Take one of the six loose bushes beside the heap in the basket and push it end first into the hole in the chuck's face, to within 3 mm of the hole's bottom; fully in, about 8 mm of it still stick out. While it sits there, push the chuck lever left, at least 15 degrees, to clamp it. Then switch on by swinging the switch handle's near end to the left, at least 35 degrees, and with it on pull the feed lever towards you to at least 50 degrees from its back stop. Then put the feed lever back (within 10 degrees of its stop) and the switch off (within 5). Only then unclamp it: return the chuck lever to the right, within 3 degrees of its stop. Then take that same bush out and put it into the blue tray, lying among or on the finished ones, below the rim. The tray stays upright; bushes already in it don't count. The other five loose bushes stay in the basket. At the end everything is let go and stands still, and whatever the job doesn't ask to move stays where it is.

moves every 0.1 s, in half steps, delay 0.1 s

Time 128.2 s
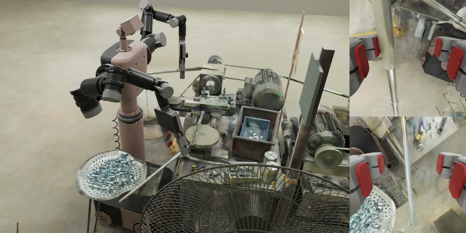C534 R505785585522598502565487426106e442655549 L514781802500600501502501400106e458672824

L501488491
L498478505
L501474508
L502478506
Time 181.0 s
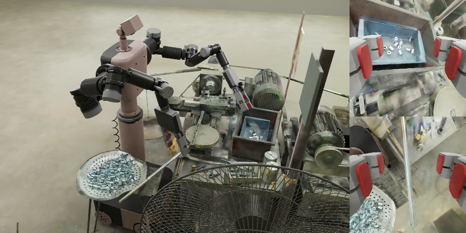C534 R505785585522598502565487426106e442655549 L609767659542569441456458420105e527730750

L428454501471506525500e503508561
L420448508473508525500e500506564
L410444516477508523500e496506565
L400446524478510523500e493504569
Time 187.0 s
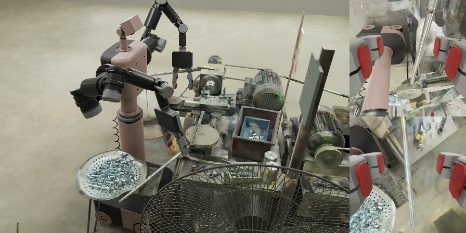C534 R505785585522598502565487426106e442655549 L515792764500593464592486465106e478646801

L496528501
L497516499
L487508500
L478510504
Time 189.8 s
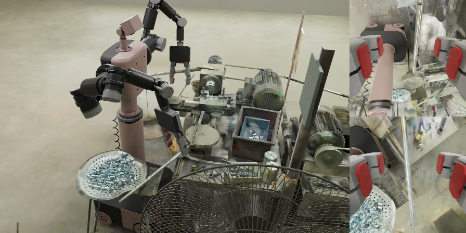C534 R505785585522598502565487426106e442655549 L510780764500593464592486464106e468641795

hold
hold
hold
L491504503
L479508506
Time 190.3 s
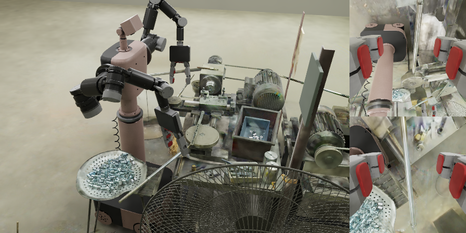C534 R505785585522598502565487426106e442655549 L510780765500593464592486464106e468640794

L475510507
L479508508
L481510507
L479512506
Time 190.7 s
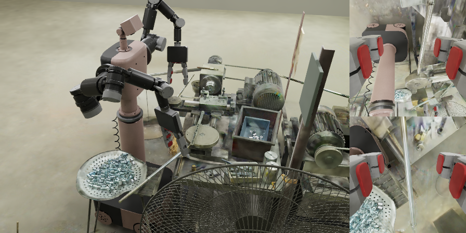C534 R505785585522598502565487426106e442655549 L505782766500593464592486464106e466641795

L477512506
L477512506
L477512506
L477514506
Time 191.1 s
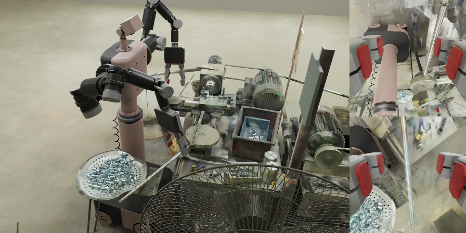C534 R505785585522598502565487426106e442655549 L500785768500593464592486464106e463641796

L485510505e502496495
L492514503e518496496
L494524500
L494526500
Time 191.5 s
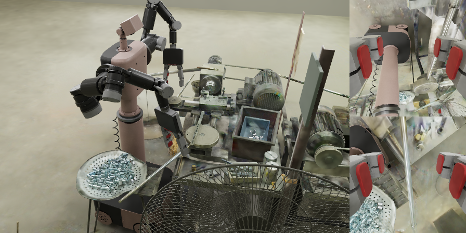C534 R505785585522598502565487426106e442655549 L498788769501593464592486464106e465641797

L494526500
L494526500
L500522500
L506520498
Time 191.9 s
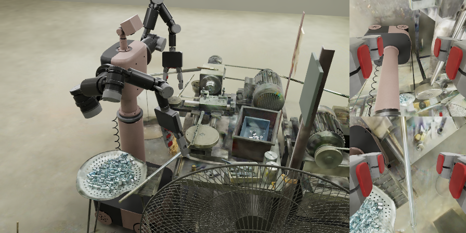C534 R505785585522598502565487426106e442655549 L497794769500593464592486465106e469643799

L506512498e530500495
L504502499e523496487
L504500499
L506500498
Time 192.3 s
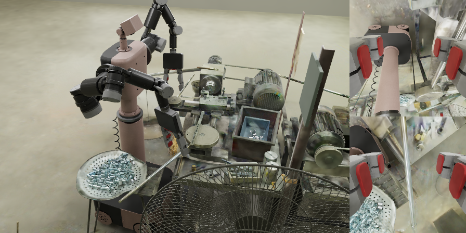C534 R505785585522598502565487426106e442655549 L497796768500593464592486464106e475644799

L506500498
L506500500
L506500500
L506500498
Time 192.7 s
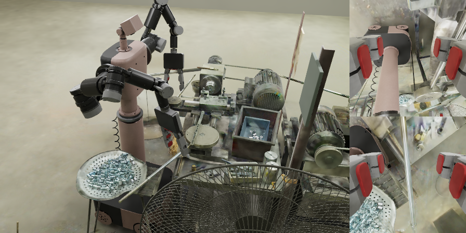C534 R505785585522598502565487426106e442655549 L499796768500593464592486464106e475644799

L494492500e500492487
L482484504e485486482
L487490505
L497486503
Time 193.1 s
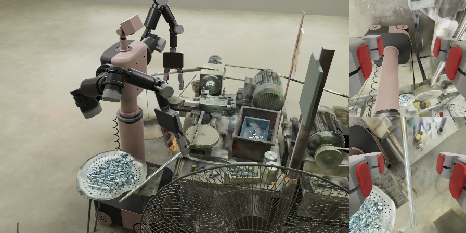C534 R505785585522598502565487426106e442655549 L497794769500593464592486464106e474642797

L501476502
L500472500
L500472500
L503480501e492488477
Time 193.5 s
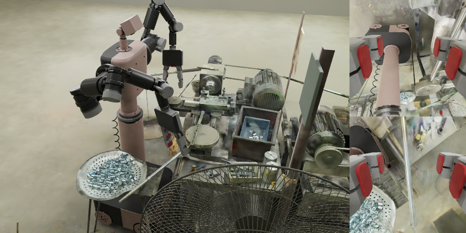C534 R505785585522598502565487426106e442655549 L496789769499593464592486464106e470640794

L503478501e493488475
L501474502
L500474500
L503474501
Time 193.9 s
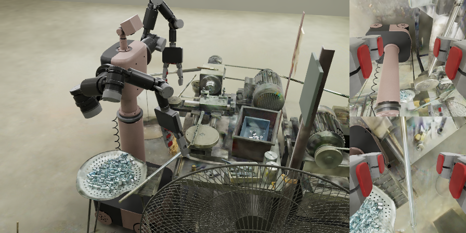C534 R505785585522598502565487426106e442655549 L496784769500593464592486464106e467638790

L503480501
L503490501
hold
hold
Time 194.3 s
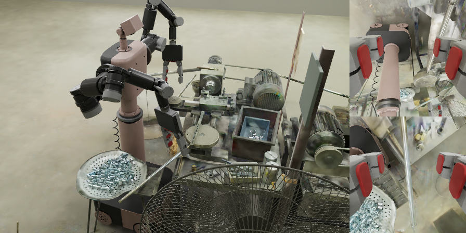C534 R505785585522598502565487426106e442655549 L497781769500593464592486464106e464637787

hold
hold
hold
hold
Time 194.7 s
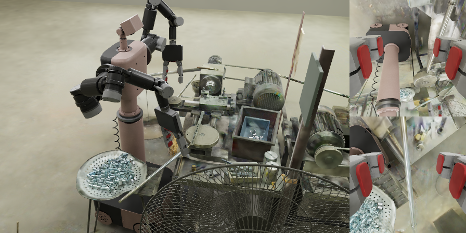C534 R505785585522598502565487426106e442655549 L497780769500593464592486464106e464637787

hold
hold
hold
hold
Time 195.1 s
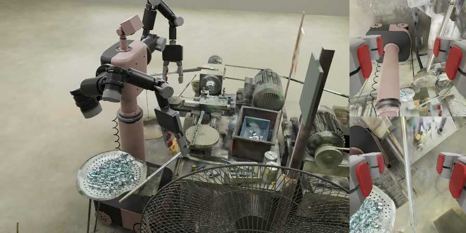C534 R505785585522598502565487426106e442655549 L497780769500593464592486464106e464637787

hold
hold
hold
hold
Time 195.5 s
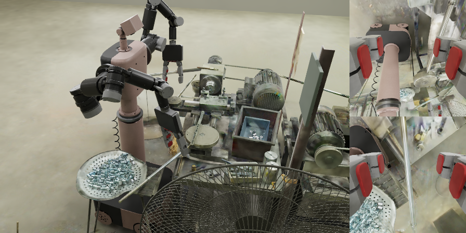C534 R505785585522598502565487426106e442655549 L497780769500593464592486464106e464637787

done
